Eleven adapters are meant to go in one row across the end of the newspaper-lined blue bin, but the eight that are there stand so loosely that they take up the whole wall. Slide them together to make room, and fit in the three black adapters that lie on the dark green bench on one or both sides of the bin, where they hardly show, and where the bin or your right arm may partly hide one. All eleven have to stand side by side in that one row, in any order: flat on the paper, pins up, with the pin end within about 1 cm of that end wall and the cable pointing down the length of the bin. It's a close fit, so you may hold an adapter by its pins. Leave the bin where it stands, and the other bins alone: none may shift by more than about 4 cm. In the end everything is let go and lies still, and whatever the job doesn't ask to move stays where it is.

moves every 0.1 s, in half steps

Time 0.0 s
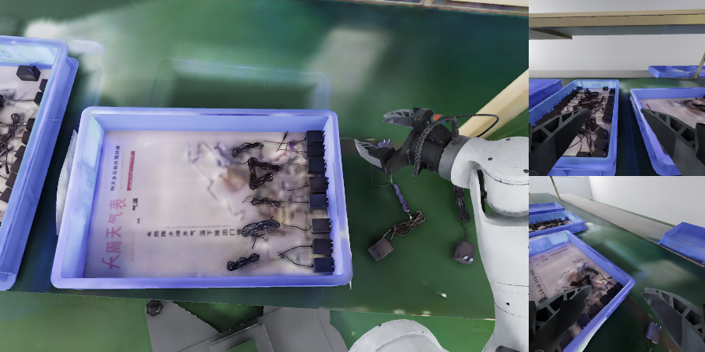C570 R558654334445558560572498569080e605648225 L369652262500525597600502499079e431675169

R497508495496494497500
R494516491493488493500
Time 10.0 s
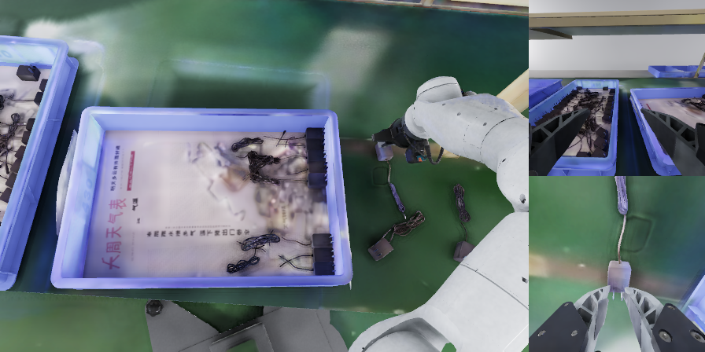C570 R588709353497598517401500484024e589593282 L369652262500525597600502499079e431675169

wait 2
R499500504500504500500
R498500510500508500500
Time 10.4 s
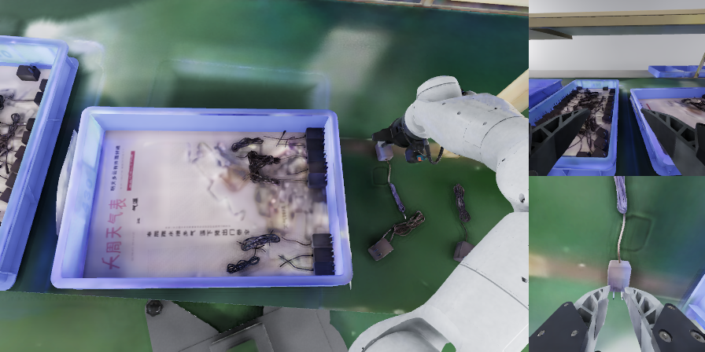C570 R588708354497598517401500486024e589593282 L369652262500525597600502499079e431675169

R498502510500508500500
R499502508500506500500
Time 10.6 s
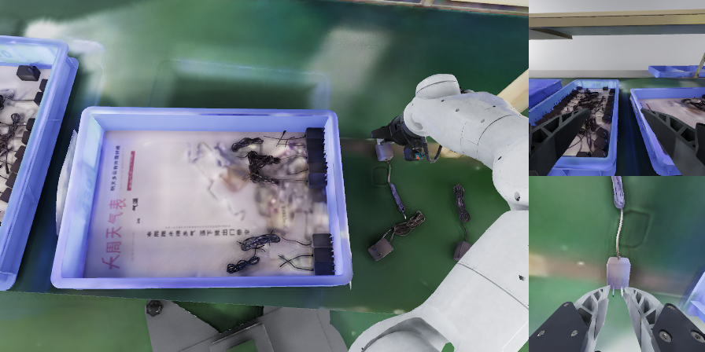C570 R588708355498598517401500488024e588593283 L369652262500525597600502499079e431675169

R500502502500504500484
R500500500500500500484
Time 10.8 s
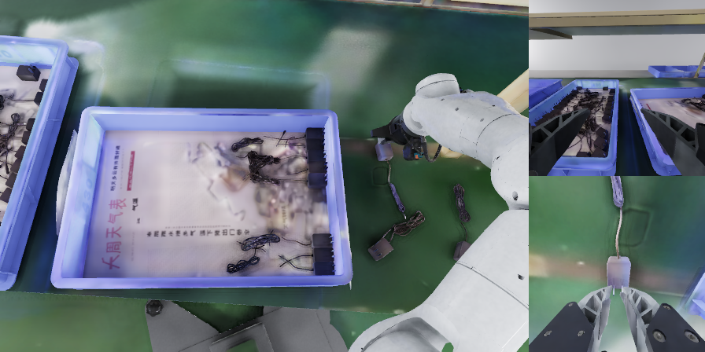C570 R588709355498598517401500489017e588593283 L369652262500525597600502499079e431675169

R498500500500500500491
R500500500500500500495
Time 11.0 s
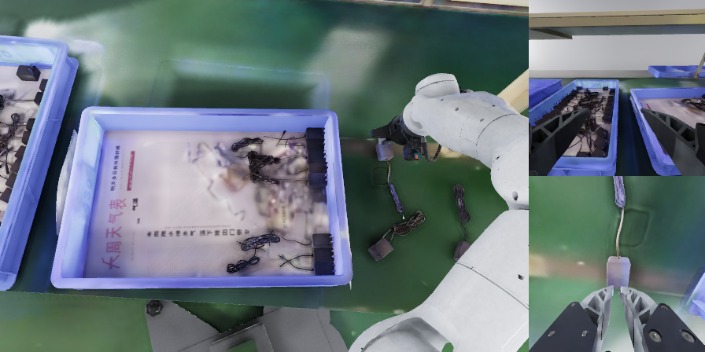C570 R588709355498598517401500489015e588593283 L369652262500525597600502499079e431675169

R500502500500500500495
R500502500500500500495
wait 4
R500494500
R500486500
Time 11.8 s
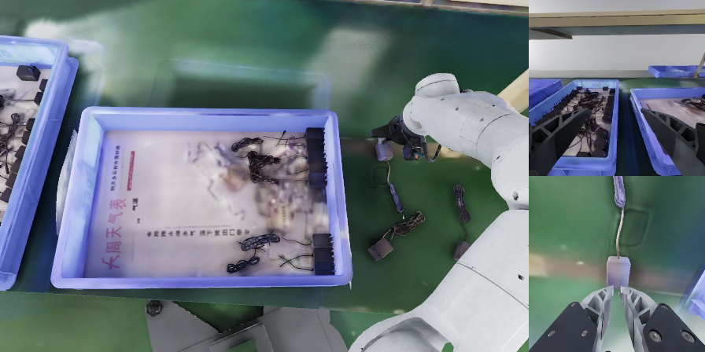C570 R588708355498598517401500489015e588593283 L369652262500525597600502499079e431675169

R497464495500504500490
R493446493500508500490
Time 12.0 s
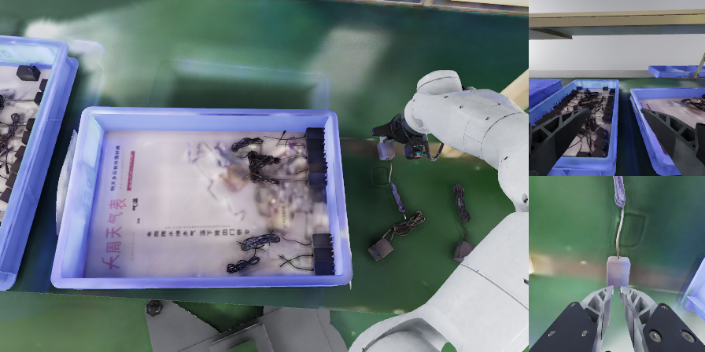C570 R588706355499599517401501490015e589592282 L369652262500525597600502499079e431675169

R482432487500516502504
R475428481500522502500
